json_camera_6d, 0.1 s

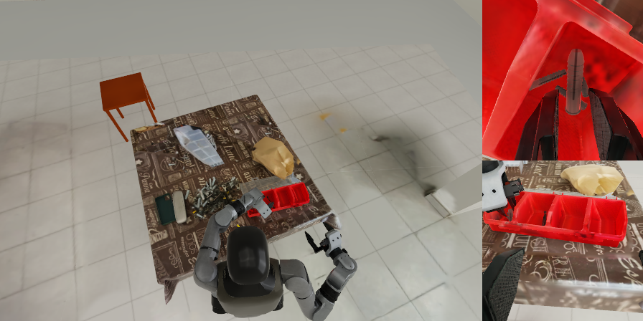R 297 274 970, -42 -58 70, 91 -34 26, 82. L 61 217 1157, 2 41 91, -73 63 -27, 20. Camera 1126, 0 -53 -85
{"right": {"position": [0.297, 0.274, 0.970], "rotation": [-0.086, -0.740, -0.667, 0.906, -0.337, 0.257], "gripper": 0.082}, "left": {"position": [0.061, 0.217, 1.157], "rotation": [0.682, 0.663, -0.309, -0.731, 0.628, -0.266], "gripper": 0.020}}

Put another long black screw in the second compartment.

{"right": {"position": [0.287, 0.275, 0.970], "rotation": [-0.120, -0.729, -0.674, 0.887, -0.383, 0.257], "gripper": 0.082}, "left": {"position": [0.061, 0.212, 1.147], "rotation": [0.682, 0.662, -0.310, -0.731, 0.629, -0.266], "gripper": 0.020}}
